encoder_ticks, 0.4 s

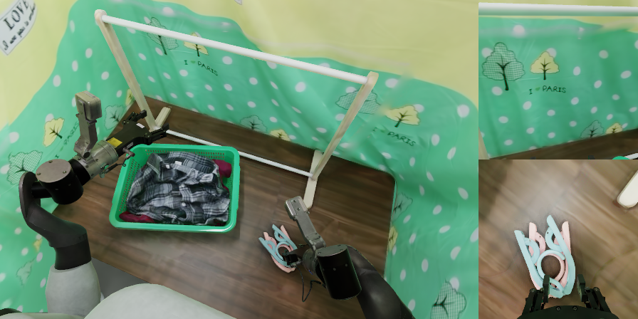R joints 23 52 -52 -127 104 62 -60, 305 -123 68, 27 20 -94, 59 -81 0, 37. L joints 5 12 -31 -124 -3 48 -45, 467 320 273, 92 -27 -28, -27 -96 1, 71. Camera 126 -18 844, 46 14 -88, 30 -96 0
2314,2635,1458,599,3233,2751,1366,37,2102,2187,1700,632,2016,2599,1536,71

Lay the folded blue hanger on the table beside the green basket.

2330,2654,1401,649,3077,2730,1533,37,2102,2187,1700,632,2016,2599,1536,71
